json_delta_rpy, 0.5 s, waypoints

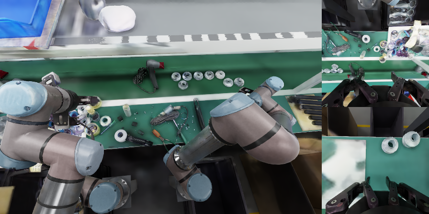R 426 -631 74, 0 1 -100, 0 100 1, 54. L 375 271 407, 44 3 -90, 0 100 3, 87. Camera 73 -3 968, 41 -8 -91, -9 -99 5

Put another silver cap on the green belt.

{"right": {"position": {"x": -138.0, "y": 59.3, "z": 5.5}, "rotation": {"roll": -0.4, "pitch": 0.0, "yaw": 0.1}}}
